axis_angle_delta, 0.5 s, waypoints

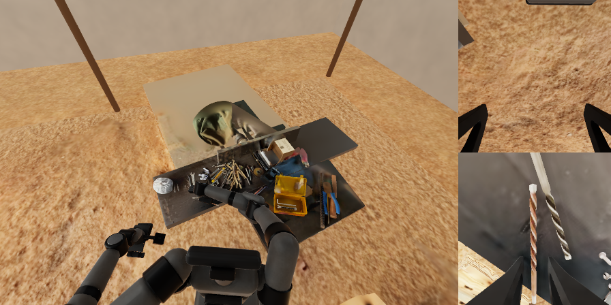R 406 127 13, -1 0 -100, 96 -27 -1, 23. L 125 370 140, 1 0 -100, -100 0 -1, 89. Camera -117 -14 1102, 64 3 -77, 6 -100 1

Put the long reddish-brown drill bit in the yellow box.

right position: 0.0 0.2 -0.4; rotation: -0.37 -0.78 -0.50 0.1; gripper: 0.0
left position: 0.0 0.0 0.0
